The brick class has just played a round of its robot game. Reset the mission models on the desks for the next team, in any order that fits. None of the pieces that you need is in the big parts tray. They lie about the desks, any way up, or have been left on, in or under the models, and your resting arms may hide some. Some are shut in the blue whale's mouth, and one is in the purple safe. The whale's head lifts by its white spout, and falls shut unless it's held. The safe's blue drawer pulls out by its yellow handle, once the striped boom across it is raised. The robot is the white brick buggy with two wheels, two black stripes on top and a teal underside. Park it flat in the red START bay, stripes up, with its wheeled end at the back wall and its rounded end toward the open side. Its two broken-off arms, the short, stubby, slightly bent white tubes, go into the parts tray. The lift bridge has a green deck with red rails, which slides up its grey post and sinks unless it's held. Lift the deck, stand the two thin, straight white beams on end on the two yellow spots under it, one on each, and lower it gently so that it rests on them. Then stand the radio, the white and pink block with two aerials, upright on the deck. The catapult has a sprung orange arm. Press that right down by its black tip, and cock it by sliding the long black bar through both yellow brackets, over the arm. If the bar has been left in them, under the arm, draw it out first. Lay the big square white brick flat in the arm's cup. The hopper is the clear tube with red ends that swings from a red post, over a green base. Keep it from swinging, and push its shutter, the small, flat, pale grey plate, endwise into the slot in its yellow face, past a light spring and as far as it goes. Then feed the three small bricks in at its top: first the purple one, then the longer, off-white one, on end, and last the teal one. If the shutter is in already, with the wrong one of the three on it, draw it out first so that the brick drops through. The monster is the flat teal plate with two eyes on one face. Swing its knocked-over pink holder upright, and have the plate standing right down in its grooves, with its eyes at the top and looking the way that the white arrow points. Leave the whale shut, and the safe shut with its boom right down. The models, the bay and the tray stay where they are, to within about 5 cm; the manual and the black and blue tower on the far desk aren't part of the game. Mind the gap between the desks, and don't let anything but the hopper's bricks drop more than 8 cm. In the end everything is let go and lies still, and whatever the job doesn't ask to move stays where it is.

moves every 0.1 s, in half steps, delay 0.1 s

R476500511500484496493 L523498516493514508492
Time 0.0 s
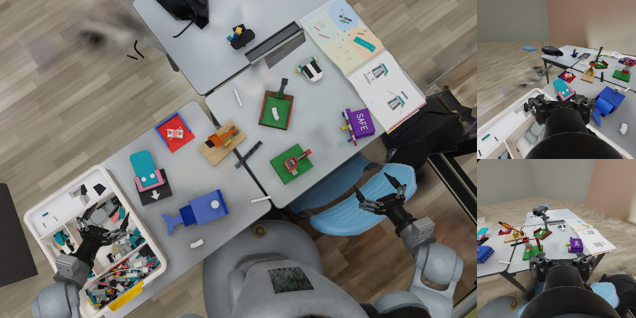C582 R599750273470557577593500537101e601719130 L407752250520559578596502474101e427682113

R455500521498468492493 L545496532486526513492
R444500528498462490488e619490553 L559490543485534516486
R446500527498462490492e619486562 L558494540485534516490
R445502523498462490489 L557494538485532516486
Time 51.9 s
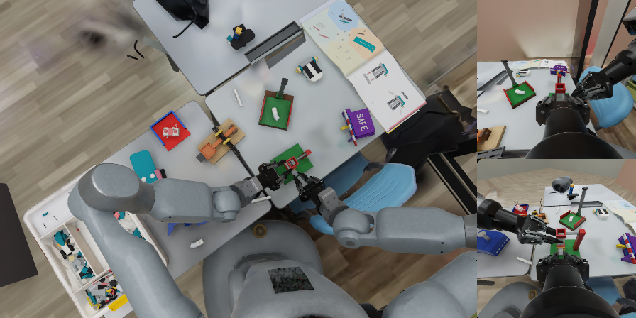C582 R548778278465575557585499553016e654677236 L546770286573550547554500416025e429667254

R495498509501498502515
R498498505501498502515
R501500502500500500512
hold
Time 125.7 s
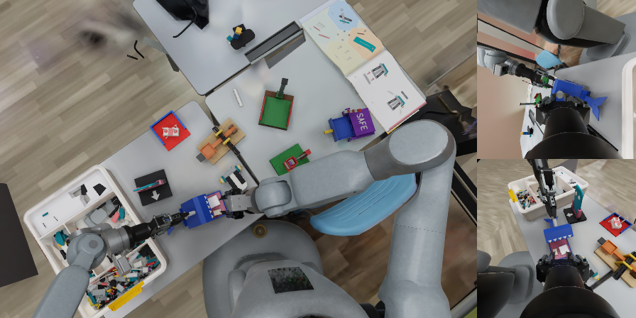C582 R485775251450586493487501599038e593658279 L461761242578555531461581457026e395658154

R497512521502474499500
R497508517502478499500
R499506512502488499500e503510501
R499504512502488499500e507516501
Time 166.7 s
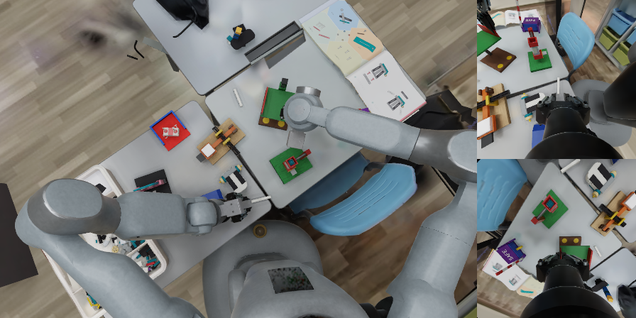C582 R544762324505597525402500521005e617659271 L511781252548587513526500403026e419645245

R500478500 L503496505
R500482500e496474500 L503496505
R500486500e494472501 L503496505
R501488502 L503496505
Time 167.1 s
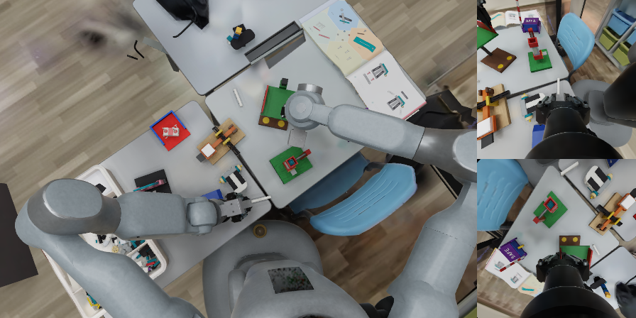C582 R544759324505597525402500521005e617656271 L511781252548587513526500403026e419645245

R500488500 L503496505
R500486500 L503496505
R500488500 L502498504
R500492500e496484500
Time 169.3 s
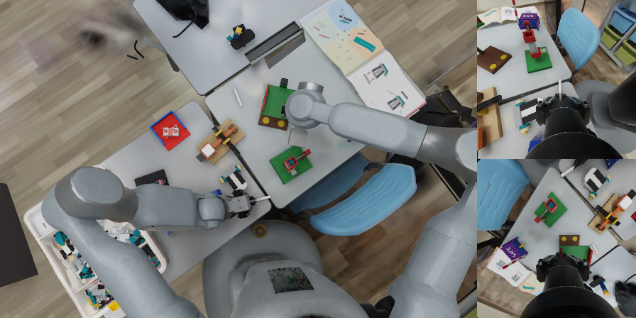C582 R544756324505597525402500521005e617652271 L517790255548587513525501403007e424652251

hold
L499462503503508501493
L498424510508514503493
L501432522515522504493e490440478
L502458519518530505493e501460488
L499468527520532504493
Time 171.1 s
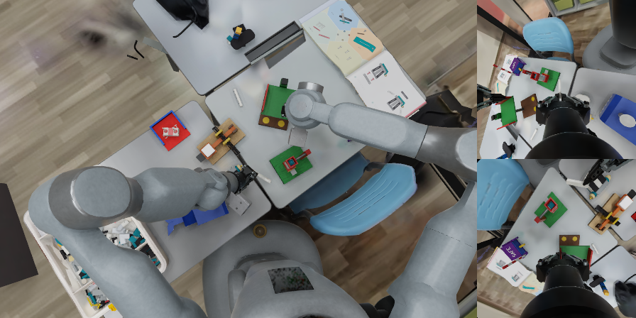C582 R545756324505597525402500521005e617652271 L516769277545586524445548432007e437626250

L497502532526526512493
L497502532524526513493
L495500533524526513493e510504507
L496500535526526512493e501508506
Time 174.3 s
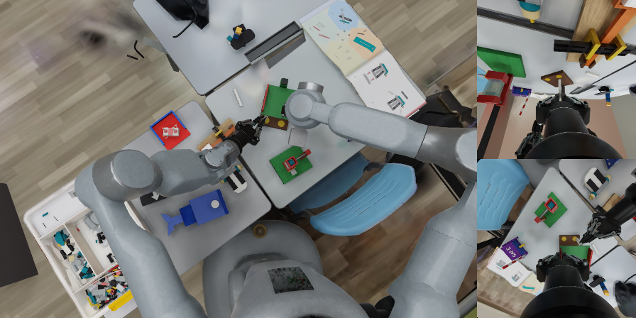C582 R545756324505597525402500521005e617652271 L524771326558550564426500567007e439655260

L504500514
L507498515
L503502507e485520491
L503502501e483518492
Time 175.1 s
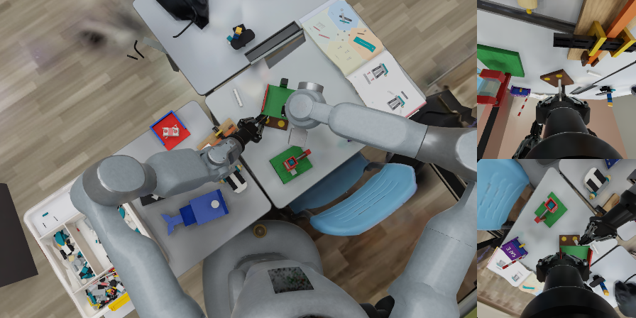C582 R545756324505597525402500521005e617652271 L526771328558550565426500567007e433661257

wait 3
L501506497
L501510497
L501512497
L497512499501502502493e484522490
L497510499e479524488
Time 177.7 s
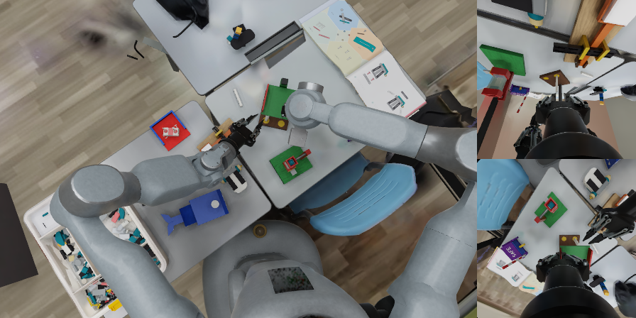C582 R545756324505597525402500521005e617652271 L517766323553553566421501562027e424657251

L476492487487484501500e481490482
L465500490479476503500e481490482
L467494500478474501500
L474494505479474503500
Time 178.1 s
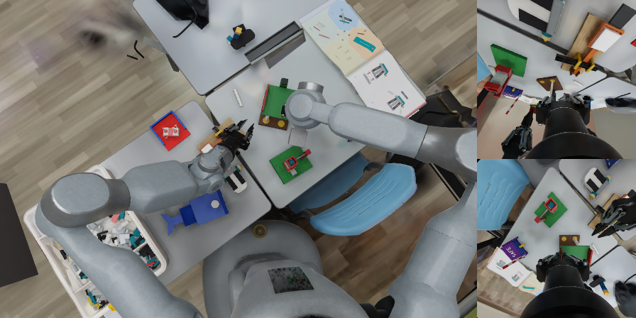C582 R545756324505597525402500521005e617652271 L510767320541563566413507548027e420654248

L479494512479472503500
L487492515481472502500
L489492518481474502500
L488494521479474503500
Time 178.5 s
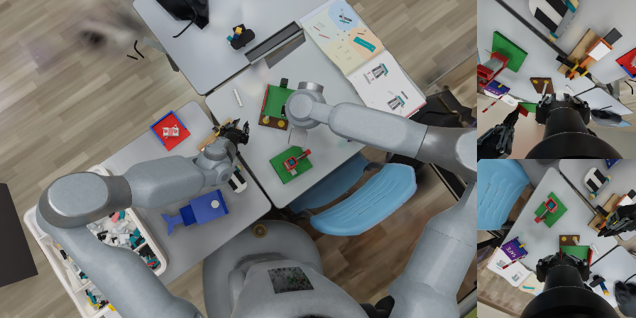C582 R545756324505597525402500521005e617652271 L504767321526574561404511527027e422652248

L486494526480472505500
L488494527482472504500
L491498528481472502500
L489502529479472503500
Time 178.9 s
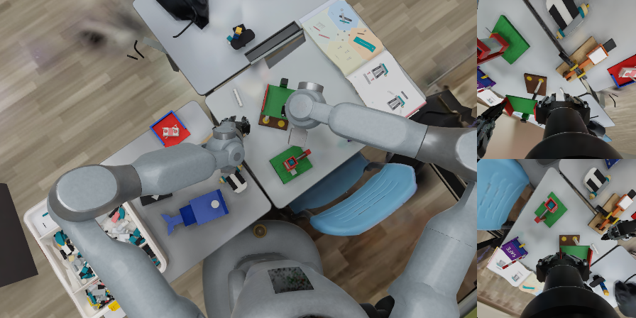C582 R545756324505597525402500521005e617652271 L501767325512584553401511505027e427651252

L493510532479472503500
L497512537481472502500
L501522541480472505500
L506526546482474504500
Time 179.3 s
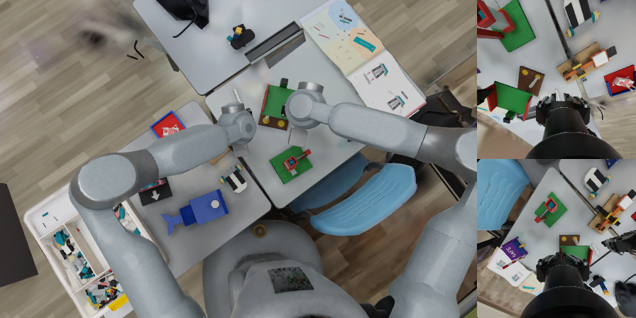C582 R545756324505597525402500521005e617652271 L500770330500592539402507483027e435654258

L507518534489482501500
L502514528494488501500
L506518523494490501500
L511518519494490501500
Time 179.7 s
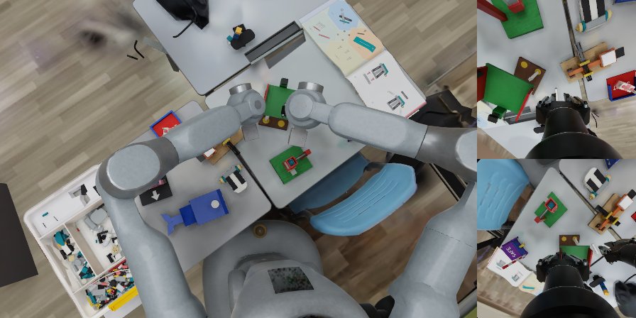C582 R545756324505597525402500521005e617652271 L501775336494595531404503471027e445659263

L506512517496492500500
L508508516496494500500e513528505
L506508513496494500500e510530502
L508508512
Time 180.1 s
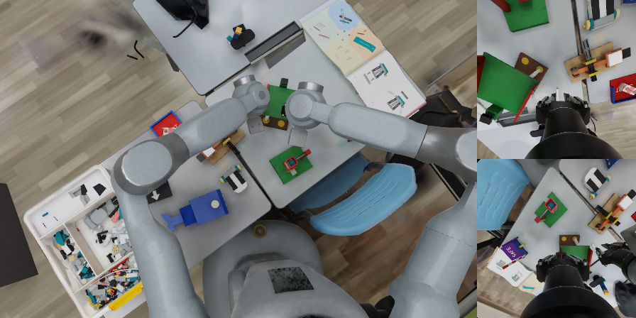C582 R545756324505597525402500521005e617652271 L502778338492596526406501466027e449663265

L505504511498496501500
L506506508
L509506509497496499500
L503504505
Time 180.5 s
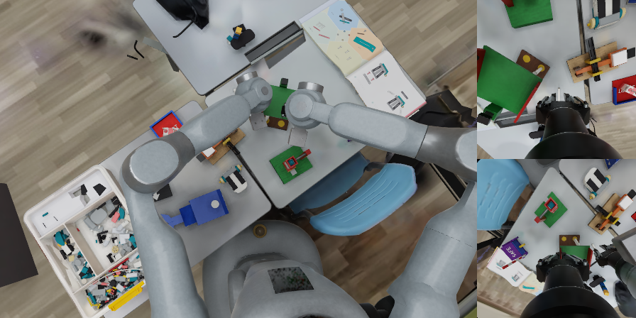C582 R545756324505597525402500521005e617652271 L503779340490596525407500464027e452666265

L502498504e497510499
hold
hold
hold
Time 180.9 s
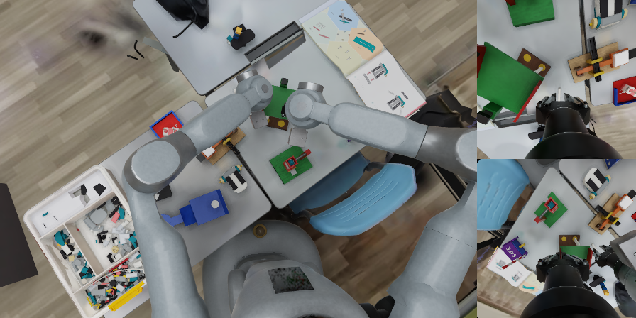C582 R545756324505597525402500521005e617652271 L503780340490597524407500462027e453668266

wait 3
L499526507
L496550515
L494558511
L493546514
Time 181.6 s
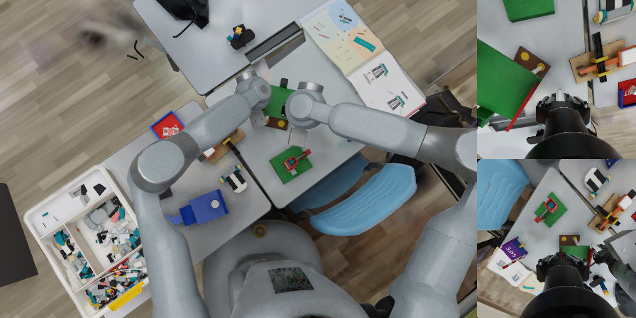C582 R545756324505597525402500521005e617652271 L503786342491597524407500463027e455672266

L498524510
L501508502
L503498501502500499473
L503498501502500499473
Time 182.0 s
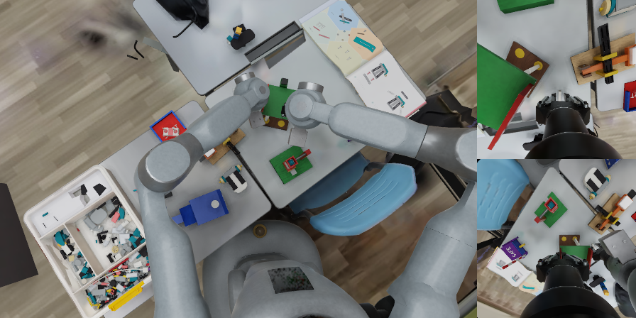C582 R545756324505597525402500521005e617652271 L502791343490597524407500462021e457675266

L503498501500500500484
L502498504500500500493
L501498502500500500493
L503500501500500500493
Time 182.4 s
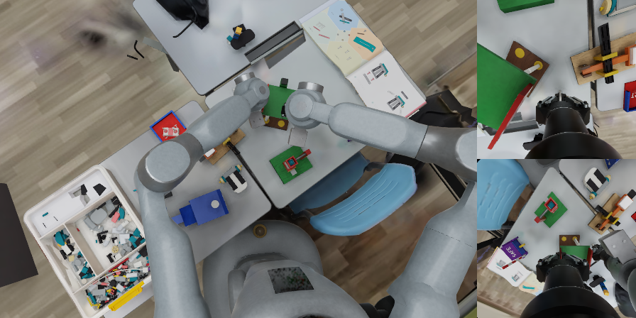C582 R545756324505597525402500521005e617652271 L502791343490597524407500462007e456675266

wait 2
L507460492499496494493
L509422487499492487493
L515424484502484479493
L521456468499478474493
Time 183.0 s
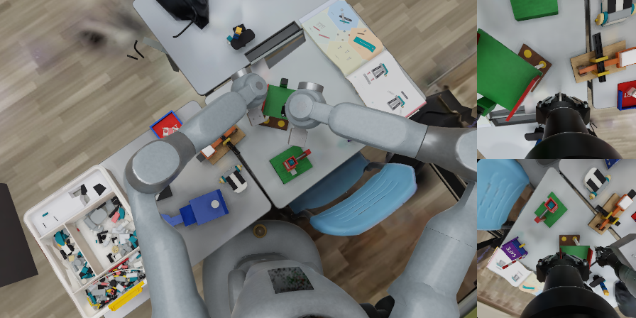C582 R545756324505597525402500521005e617652271 L502781342495597524410506457007e451670265

L522472457498476472493
L522464466500476471493
L523468468499478470493
L522472470499476470493
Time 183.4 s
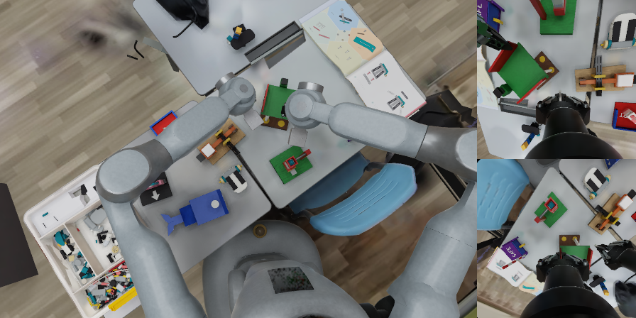C582 R545756324505597525402500521005e617652271 L506774335510597524422523441007e438669260

L520482467498476472493
L521486468498476472493e456502472
L519490469497476470493e458502471
L513492472498476472493
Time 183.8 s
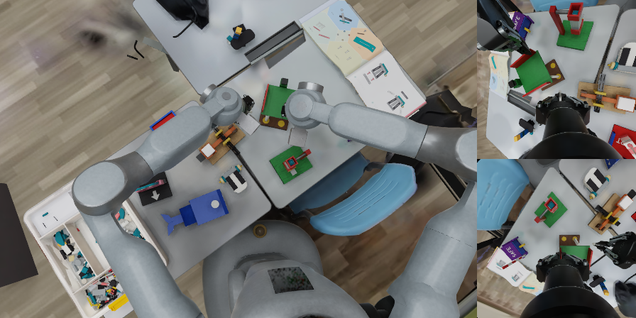C582 R545756324505597525402500521005e617652271 L510770330526593526441537428008e427671253

L515496471498476472493
L518498472498478472493
L516498473498476472493e465510468
L516498473498476472493e469502470
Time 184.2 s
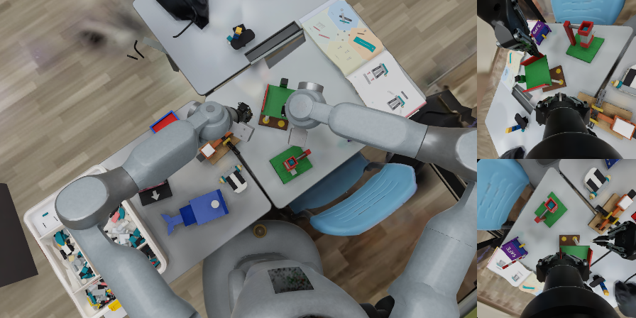C582 R545756324505597525402500521005e617652271 L512770326538587530461545420008e419674246

L513500472499476474493
L512502473498476472493
L515500471497476470493
L515496475498476472493e479498474
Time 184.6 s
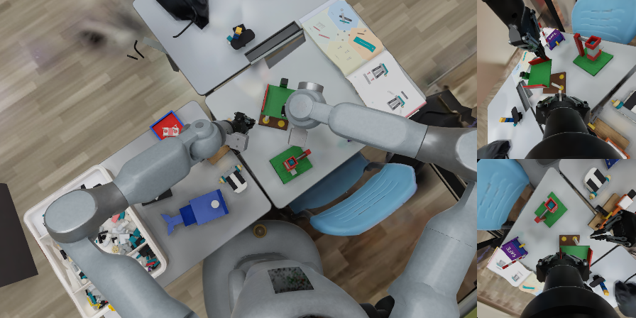C582 R545756324505597525402500521005e617652271 L515770321550577539490550414008e412678238

L516496473498476472493e484490483
L512498473499476474493
L513504470496476473493
L515500471496476471493e489512481
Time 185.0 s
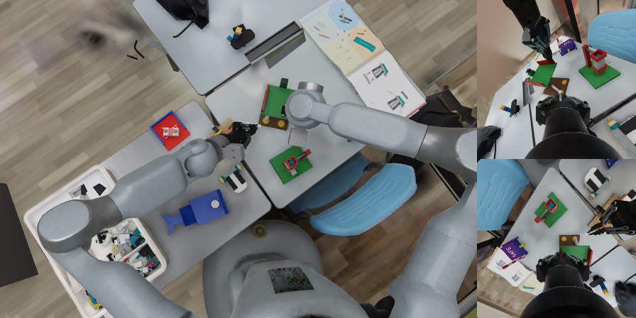C582 R545756324505597525402500521005e617652271 L517769316556567549517549414008e408680232

L515496475498476472493e492502488
L512500473499476474493
L515504471498476472493
L515502475498476472493e502516495
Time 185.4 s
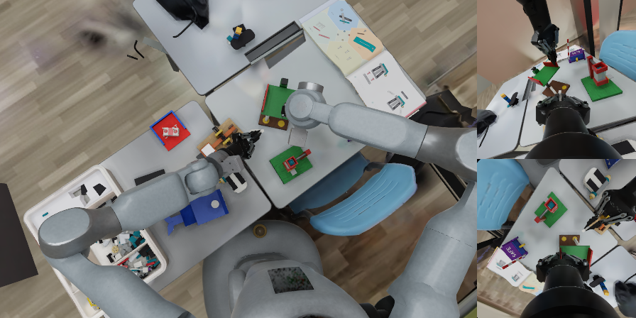C582 R545756324505597525402500521005e617652271 L520769312559555559542542420008e407684229

L518496483498476472493e511502515
L520500482496478473493
L523500487496478473493
L525504493496476473493e534510541
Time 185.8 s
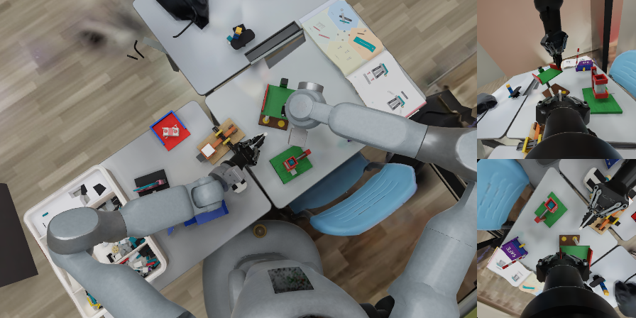C582 R545756324505597525402500521005e617652271 L523768310557543570564529429008e409687230

L530504497498476472493e547510553
L528504505499476474493
L530506513497476475493
L534506517496476473493e571516560
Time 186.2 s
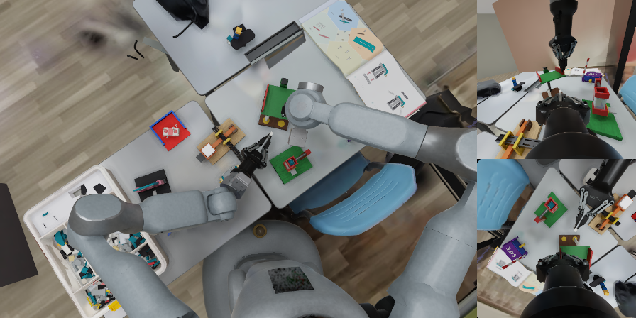C582 R545756324505597525402500521005e617652271 L529767310551532580581513443008e418690239

L535508532500482480493e571510558
L532510540499490489493
L521508541501490493493
L513504523500494496493e538490531
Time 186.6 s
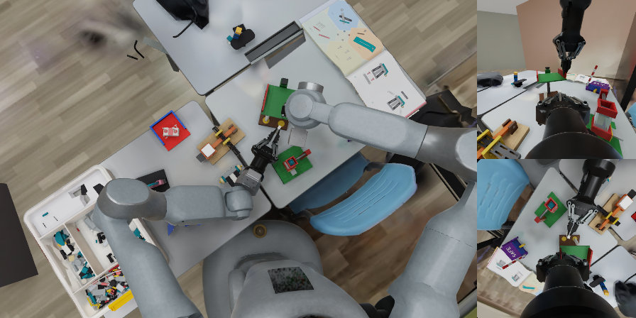C582 R545756324505597525402500521005e617652271 L535769316546527585588501452008e429693248

L510506517e535478532
L508504523
L509506520
L508504516
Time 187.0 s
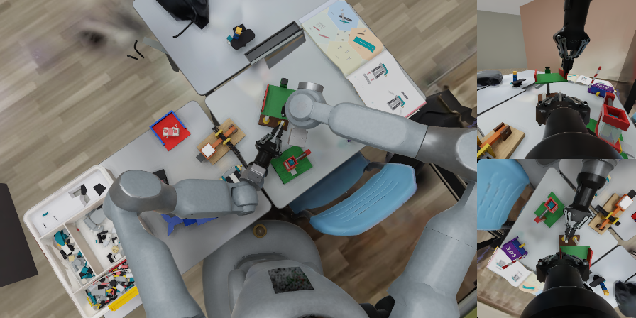C582 R545756324505597525402500521005e617652271 L538770321544526586589499454008e436692253

L507502515e524486518
L507502510e524484518
L506500513
L503504512
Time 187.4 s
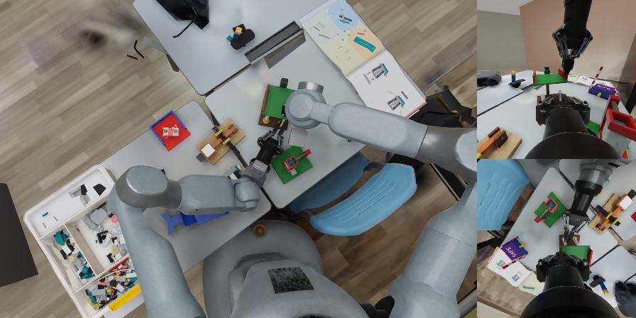C582 R545756324505597525402500521005e617652271 L539770323544526586589499454008e439690256

L505504511
L503502507
hold
hold
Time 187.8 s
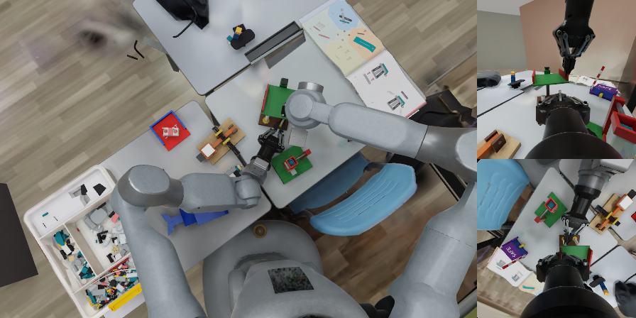C582 R545756324505597525402500521005e617652271 L540770325544526586589500454008e440690256

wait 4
L500504500
L498510501502500499493
L496512502
L498508501
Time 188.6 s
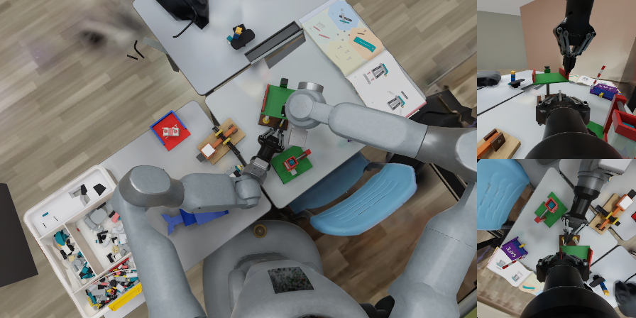C582 R545756324505597525402500521005e617652271 L540771325544525586589499454008e441691256

L500504500
L502506499
L500504500502500499520
L500502500503500501520
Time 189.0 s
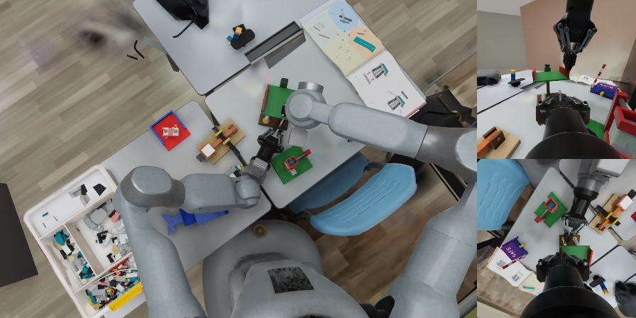C582 R545756324505597525402500521005e617652271 L540773326544525586589500455009e441692256

L499502498501500502516
hold
hold
hold
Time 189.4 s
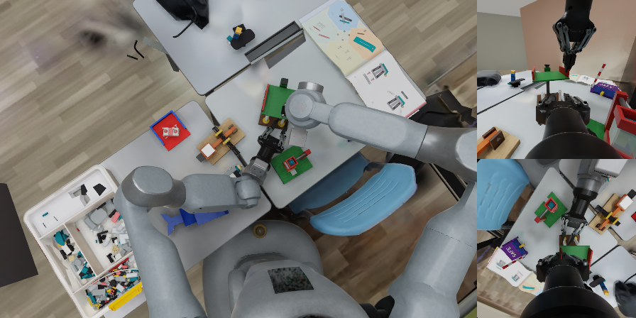C582 R545756324505597525402500521005e617652271 L540773326544525586589500455026e441693256

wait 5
L489476485
L479452468
L484456465
L472476462493498499506
L451488461489496501506
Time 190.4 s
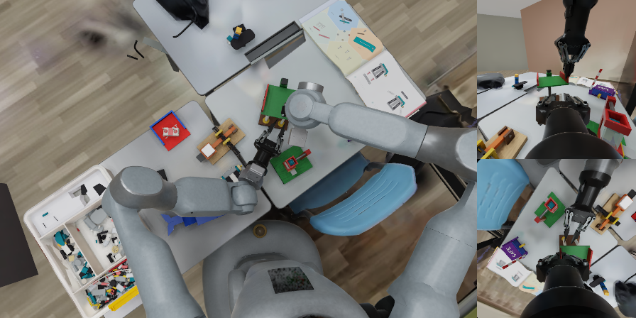C582 R545756324505597525402500521005e616652271 L536766320543525586589500455027e435687255

Re494484501 L442490460490494502500
R500510500e490488502 L444496460490494502507
R500520500 L441500463487494501506
R500526500 L436502466486494502500
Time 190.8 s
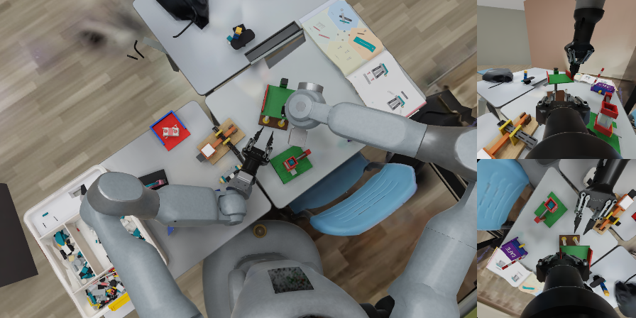C582 R545757324505597525402500521005e616651271 L524765313539532586591499459035e426682250

R500520500 L464498479492496502500
R499520498 L463500482492496502508
R499524498 L445502481487494501508
R499530498 L427502481484490503505
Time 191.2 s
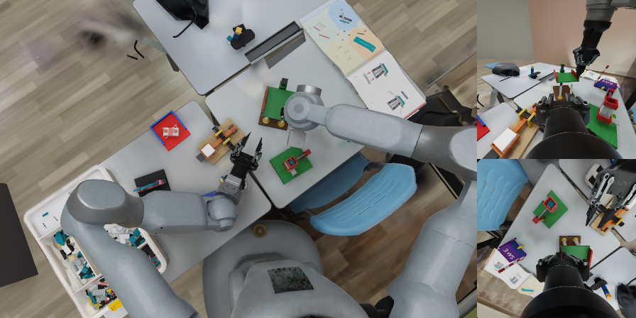C582 R545761324505597525402500521005e615652272 L513765308535539585593497463042e419676245

R499520498 L461498487490496502500
R500514500 L461498492490496502507
R499514498 L441502492484492503507
R499516498 L427500494484490503505
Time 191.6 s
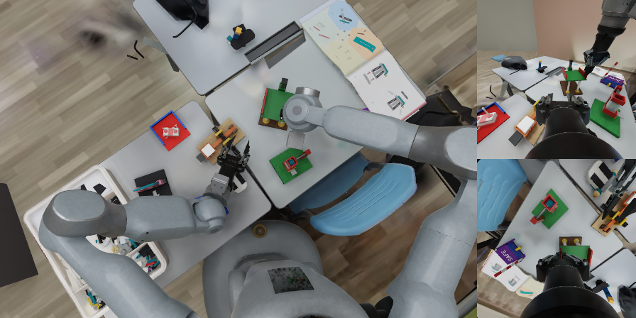C582 R545765324505597525402500521005e614654272 L502765306530548582595496468048e412670239

R499510498 L461498496492494502500
R499508498 L459500497490494502508
R499508498 L441502496484492503508
R499510498 L425498499484488503505
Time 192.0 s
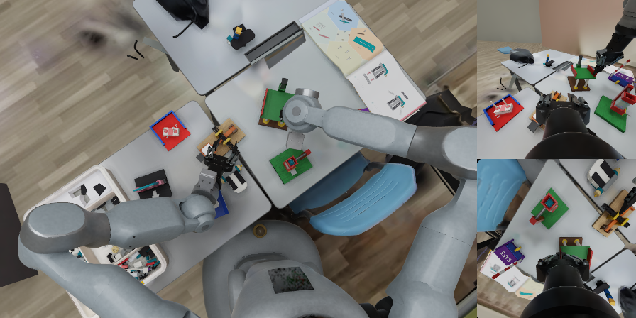C582 R545766324505597525402500521005e614655272 L490766305525557579596496473056e406664232

R499508498 L457500498490494502500
R499506498 L458500500490494502507
L442504498484492503507
L428500500482490504505
